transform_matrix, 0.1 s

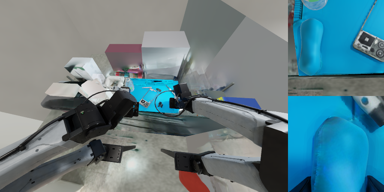R 328 -169 18, 43 -1 -90, 1 -100 1, 44. L 233 126 159, 65 0 -76, -1 -100 -1, 98. Camera 58 1 550, 51 8 -86, 9 -100 -4
right matrix: 0.904 0.007 0.429 0.328 0.011 -1.000 -0.006 -0.169 0.428 0.010 -0.904 0.018; gripper: 0.044
left matrix: 0.760 -0.006 0.650 0.233 -0.009 -1.000 0.001 0.126 0.650 -0.006 -0.760 0.159; gripper: 0.098

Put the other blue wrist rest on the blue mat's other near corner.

right matrix: 0.903 0.012 0.430 0.329 0.014 -1.000 0.000 -0.167 0.430 0.006 -0.903 0.019; gripper: 0.000
left matrix: 0.760 -0.008 0.649 0.233 -0.010 -1.000 0.000 0.126 0.649 -0.006 -0.760 0.159
